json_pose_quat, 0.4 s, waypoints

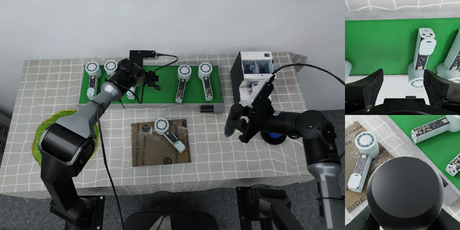R 227 -198 244, 42 55 -72, 78 -63 -2, 37. L 440 93 127, 44 -2 -90, 7 100 1, 67. Camera -9 7 857, 38 -3 -92, -5 -100 1
{"right": {"position": [0.227, -0.198, 0.244], "rotation": [0.169, -0.838, -0.399, -0.331], "gripper": 0.037}, "left": {"position": [0.440, 0.093, 0.127], "rotation": [0.228, 0.033, 0.973, -0.004], "gripper": 0.067}}

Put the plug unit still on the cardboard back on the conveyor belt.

{"right": {"gripper": 0.000}, "left": {"position": [0.324, 0.041, 0.106], "rotation": [0.247, 0.050, 0.968, -0.012], "gripper": 0.068}}
